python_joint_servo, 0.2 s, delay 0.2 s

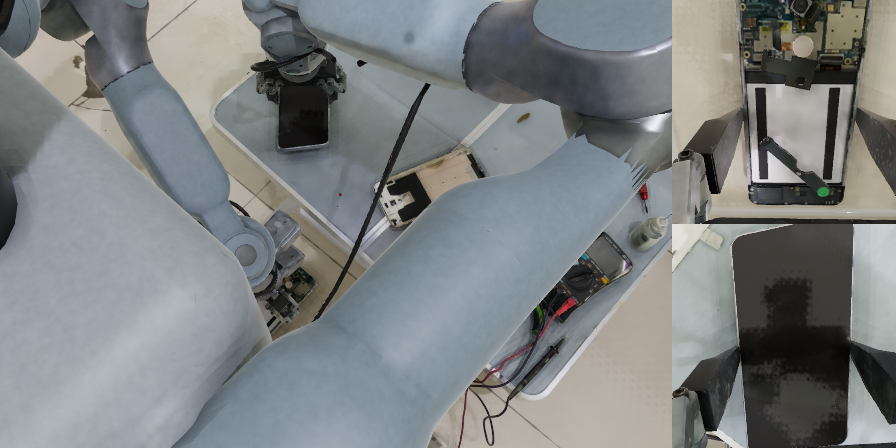R joints 31 89 -87 92 149 -31 51, 391 139 297, 14 12 -98, 67 -74 1, 73. L joints 16 -67 90 -97 -128 -15 -59, 182 35 32, 7 -1 -100, 2 -100 1, 72. Camera 33 -239 1126, 28 24 -93, 66 -75 0
right.servo_j([0.534, 1.550, -1.513, 1.609, 2.595, -0.537, 0.882])
right.gripper.move(0.073)
left.servo_j([0.285, -1.174, 1.570, -1.694, -2.231, -0.255, -1.031])
left.gripper.move(0.072)

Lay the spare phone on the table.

right.servo_j([0.474, 1.547, -1.493, 1.584, 2.559, -0.547, 0.895])
right.gripper.move(0.059)
left.servo_j([0.303, -1.185, 1.575, -1.652, -2.228, -0.247, -1.008])
left.gripper.move(0.058)
